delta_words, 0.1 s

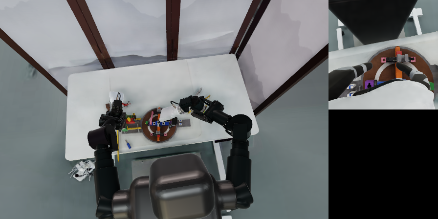R -10 1096 315, -2 86 -51, -100 1 5, 37, tips -32 127 185, -37 179 193, -34 130 137, -57 133 135, -75 133 133. L -297 1183 507, 0 100 1, 12 -1 99, 15, tips 46 132 180, 53 164 188, 48 129 136, 70 130 131, 89 132 128. Camera 1244, -1 93 36, 100 2 0

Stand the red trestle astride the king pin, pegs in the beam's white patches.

R right 0 open 3t500501500i500499500 L up 5 away 2 tipaway 0 close 15t500500500i500500500r500500500
